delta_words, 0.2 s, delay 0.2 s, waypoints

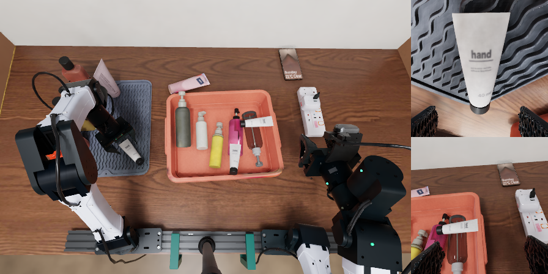R 277 510 193, -6 42 91, 100 5 4, 64. L -260 734 247, 28 92 -28, 72 -1 69, 62. Camera 802, 1 93 36, 100 -2 0

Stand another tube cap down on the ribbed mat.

R right 0 tipaway 0 open 1 L right 19 down 43 near 24 tipnear 1 cw 2 tipright 1 close 1
